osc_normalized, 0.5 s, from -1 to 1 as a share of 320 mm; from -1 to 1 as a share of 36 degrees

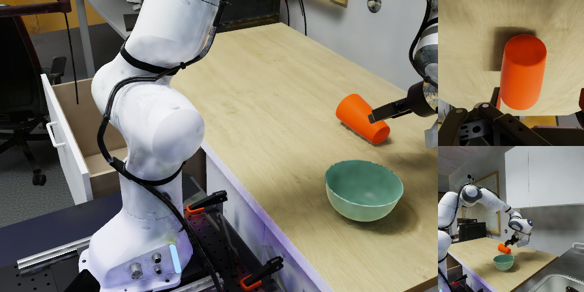R 583 17 87, -2 73 -68, -100 1 4, 87. Camera -209 -665 642, 39 74 -55, 89 -46 0

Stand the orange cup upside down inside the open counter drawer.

[0.000, 0.002, -0.001, 0.004, 0.003, -0.009, -1.00]
